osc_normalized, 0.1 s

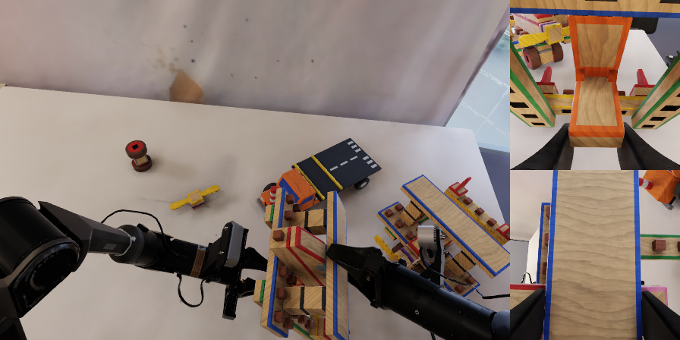R 226 -143 231, 51 77 -38, 1 -45 -89, 63. L 227 -39 112, 1 -95 -31, -100 -1 1, 32. Camera 2 -36 733, 60 8 -79, 13 -99 0

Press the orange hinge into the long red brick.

[0.000, 0.000, 0.000, 0.004, 0.003, 0.006, 0.55, 0.000, -0.007, -0.009, 0.002, 0.007, -0.003, 0.42]
